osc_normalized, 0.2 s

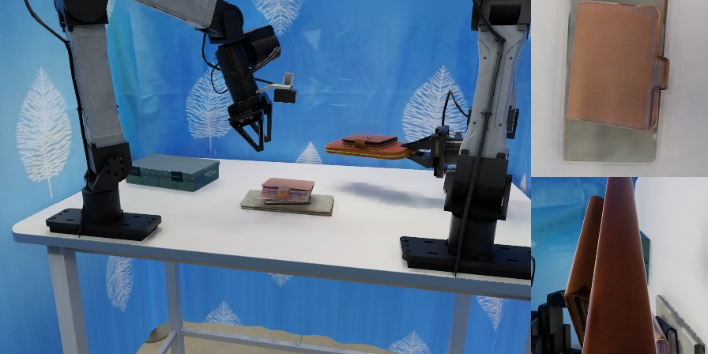R 316 -231 105, 29 95 -7, 0 -7 -100, 13. L 194 57 140, 1 -36 -93, -100 -7 2, 98. Camera -656 -136 320, 94 21 -28, 22 -98 0

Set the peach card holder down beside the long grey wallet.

[-0.005, 0.004, -0.003, 0.005, 0.014, -0.001, 1.00, 0.002, -0.005, -0.005, -0.002, -0.003, -0.001, -1.00]
